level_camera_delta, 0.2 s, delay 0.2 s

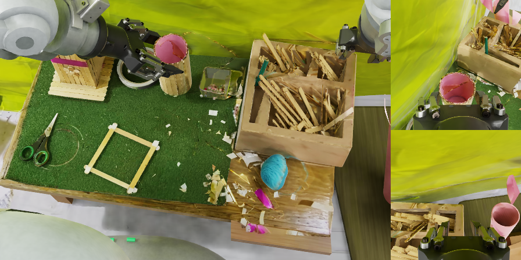R 226 745 464, 5 95 31, 99 0 -17, 40. L -88 755 485, 59 77 25, 39 0 -92, 62. Camera 877, -6 91 41, 100 6 0

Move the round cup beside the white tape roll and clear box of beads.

R500500500500500500499 L500523506500500500492
